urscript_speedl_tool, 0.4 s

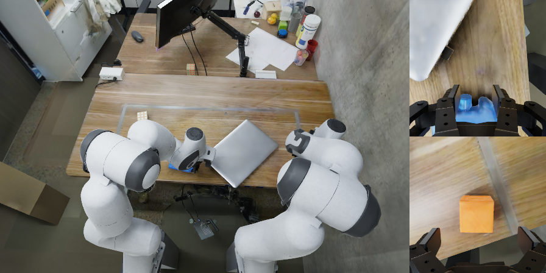R 473 1077 477, 0 100 0, 92 0 -39, 85. L -41 1169 496, 0 100 0, -24 0 -97, 38. Camera 1207, 0 87 50, 100 0 0

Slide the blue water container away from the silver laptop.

speedl(in_tool([0.000, 0.000, 0.000, 0.00, 0.00, 0.00]), a=5) # right
rq_move(0) # right
speedl(in_tool([-0.063, -0.021, 0.001, 0.00, 0.01, -0.24]), a=5) # left
rq_move(142) # left
